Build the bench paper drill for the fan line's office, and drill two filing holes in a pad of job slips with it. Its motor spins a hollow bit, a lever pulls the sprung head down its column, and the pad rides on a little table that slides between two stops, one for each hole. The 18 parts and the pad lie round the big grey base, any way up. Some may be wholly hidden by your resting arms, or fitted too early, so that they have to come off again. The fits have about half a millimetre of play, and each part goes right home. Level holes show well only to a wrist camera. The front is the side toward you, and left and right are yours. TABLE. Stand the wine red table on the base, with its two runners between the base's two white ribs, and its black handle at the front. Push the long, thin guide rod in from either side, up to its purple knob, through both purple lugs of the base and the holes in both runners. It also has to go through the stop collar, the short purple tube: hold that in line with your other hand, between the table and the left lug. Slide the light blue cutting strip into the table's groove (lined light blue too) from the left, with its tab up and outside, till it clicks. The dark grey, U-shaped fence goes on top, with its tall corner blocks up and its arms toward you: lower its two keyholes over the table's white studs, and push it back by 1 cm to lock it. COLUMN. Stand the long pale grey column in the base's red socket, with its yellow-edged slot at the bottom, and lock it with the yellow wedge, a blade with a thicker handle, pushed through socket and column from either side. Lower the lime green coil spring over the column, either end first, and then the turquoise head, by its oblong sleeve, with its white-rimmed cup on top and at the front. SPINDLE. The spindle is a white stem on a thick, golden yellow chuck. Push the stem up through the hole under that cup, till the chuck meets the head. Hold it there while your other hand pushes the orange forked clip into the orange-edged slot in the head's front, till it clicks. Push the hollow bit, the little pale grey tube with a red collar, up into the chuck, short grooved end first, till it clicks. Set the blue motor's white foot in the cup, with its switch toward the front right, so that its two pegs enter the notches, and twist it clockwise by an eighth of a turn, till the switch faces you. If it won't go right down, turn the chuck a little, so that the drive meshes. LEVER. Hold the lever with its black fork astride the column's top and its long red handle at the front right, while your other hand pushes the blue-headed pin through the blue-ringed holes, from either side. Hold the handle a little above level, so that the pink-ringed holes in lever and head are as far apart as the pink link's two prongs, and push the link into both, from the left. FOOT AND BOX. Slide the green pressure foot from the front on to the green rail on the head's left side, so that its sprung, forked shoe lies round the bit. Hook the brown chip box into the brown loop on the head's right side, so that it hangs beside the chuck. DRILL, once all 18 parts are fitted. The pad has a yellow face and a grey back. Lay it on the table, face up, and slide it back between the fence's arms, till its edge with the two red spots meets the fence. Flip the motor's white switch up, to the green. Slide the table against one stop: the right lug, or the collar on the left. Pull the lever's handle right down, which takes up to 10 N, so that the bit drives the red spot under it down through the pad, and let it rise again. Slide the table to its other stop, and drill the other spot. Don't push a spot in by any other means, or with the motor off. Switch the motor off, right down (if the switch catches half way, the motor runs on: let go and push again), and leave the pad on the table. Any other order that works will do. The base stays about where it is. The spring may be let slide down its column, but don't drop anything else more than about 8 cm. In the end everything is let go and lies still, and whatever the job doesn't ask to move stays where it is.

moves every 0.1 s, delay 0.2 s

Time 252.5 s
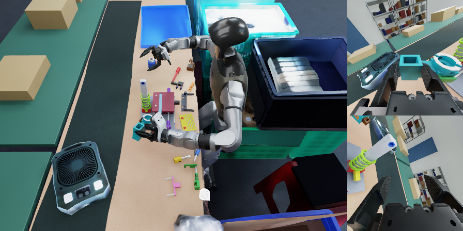C553 R463676461424517437458413526069e539677508 L460690383411519541545528585042e544670352

L489491510501505499490
L489491510501505499490
L490490510501505499490
L490489510501505499490
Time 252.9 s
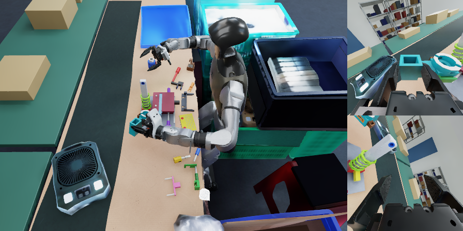C553 R463676461425517437458413526069e539677508 L456688387414520547551527582042e541671353

L491489511501505499490
L491488511501506499490
L491489512501506499490
L490488512501506499490e486504507
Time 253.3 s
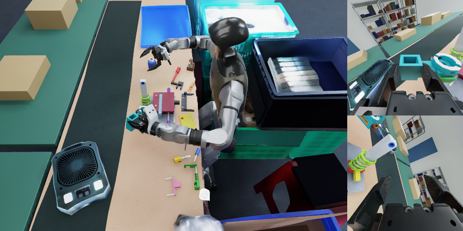C553 R463676461425517437458413526069e539677508 L454685391418522553557526578042e537671355

L492490510501505499490
L493487509502504499490
L492483510502504500490
L493482514502506500490
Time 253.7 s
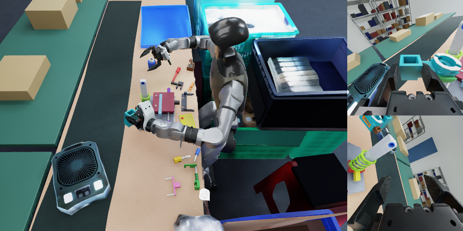C553 R463676461425517437458413526069e539677508 L452683394423524559563525573042e532672357

L493484514502507499490
L494488513502507498490
L494488514502506498490
L496489510502504499490
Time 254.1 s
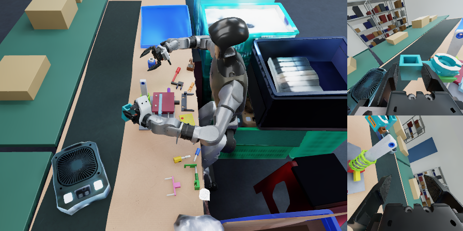C553 R463676461425517437458413526069e539677508 L449679399428524565569524568042e529671358

L497488511502505498490
L497487513502506498490
L497485516502507498490
L497485516502507498490
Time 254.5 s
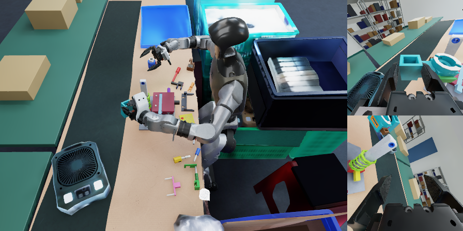C553 R463676461425517437458413526069e539677508 L449677402432525569573523565042e526670360

L498486516502507498490
L498486516502507498490
L499486516502507498490
L500485516502508498490
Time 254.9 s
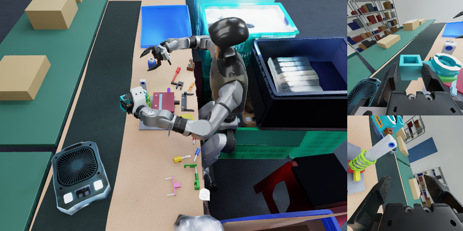C553 R463676461425517437458413526069e539677508 L448673408439526575579520558042e521668363

L501485516503508498490
L501485516503508498490
L502485517502508497490
L502485515502507498490
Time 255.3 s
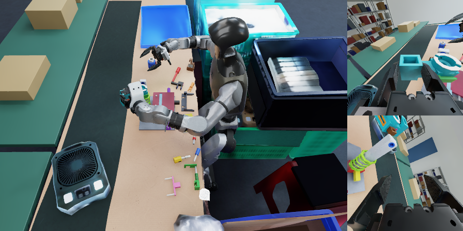C553 R463676461425517437458413526069e539677508 L448670412446526580584518551042e518666366

L503486515502507497490
L504486516502507497490
L505485518502508497490
L505485518502509497490
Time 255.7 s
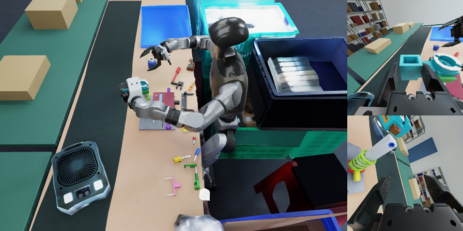C553 R463676461425517437458413526069e539677508 L449666417453527584588515544042e515663370

L505486518502509497490
L504488514502507498490
L506488513502507498490
L508487515502508498490
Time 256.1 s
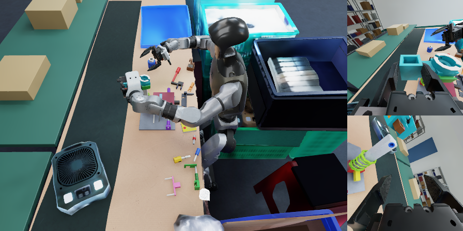C553 R463676461425517437458413526069e539677508 L450664421462527588592512536042e512661373

L510485518502509498490
L510486518502509497490
L510486518501509497490
L507489513501507497490
